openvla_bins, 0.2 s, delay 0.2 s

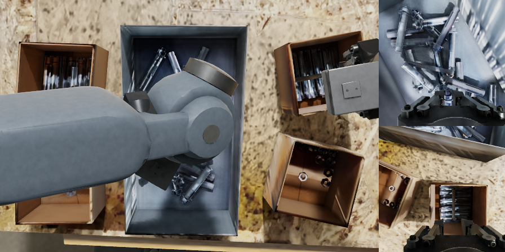R 215 -62 667, 0 -7 100, -18 -98 -7, 28. L -5 -26 794, -1 -6 100, -87 -49 -4, 15. Camera 836, 0 7 -100

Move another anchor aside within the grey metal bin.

128 128 128 128 128 128 70 126 130 116 129 125 122 0
